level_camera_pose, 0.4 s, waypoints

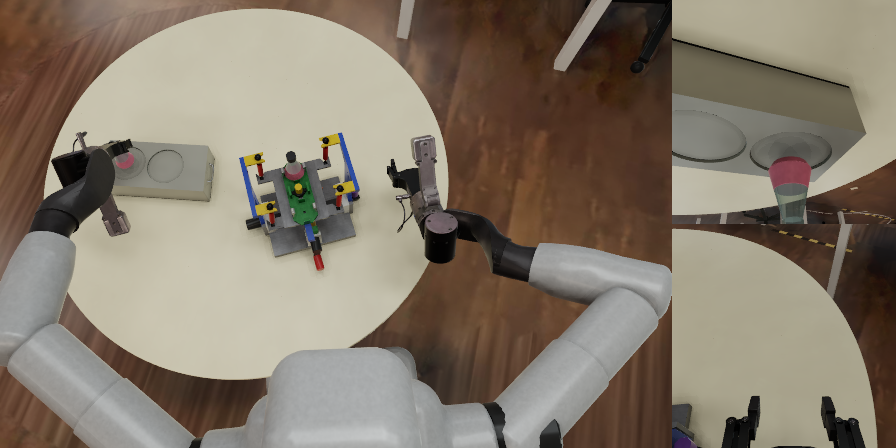R 140 1026 500, -14 50 85, 99 0 17, 52. L -521 1021 545, -18 77 61, -96 0 -28, 22. Camera 1176, -2 94 33, 100 2 0
R535757375486550585599500517052 L370755386482577561404500472022

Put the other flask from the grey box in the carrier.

L370746387482577562404500472000
